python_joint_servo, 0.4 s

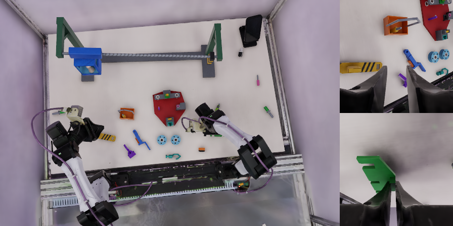R joints 29 91 46 -51 8 -52, 196 -251 25, -2 -17 -99, 99 -13 1, 7. L joints 26 60 50 -50 45 13, 240 293 184, 62 -48 -61, -19 -86 48, 27. Camera 40 21 1391, 19 -3 -98, -10 -99 1
right.servo_j([0.514, 1.593, 0.808, -0.883, 0.145, -0.914])
right.gripper.move(0.007)
left.servo_j([0.452, 1.040, 0.871, -0.867, 0.781, 0.223])
left.gripper.move(0.027)

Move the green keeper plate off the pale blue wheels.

right.servo_j([0.520, 1.608, 0.805, -0.858, 0.157, -0.923])
right.gripper.move(0.000)
left.gripper.move(0.028)
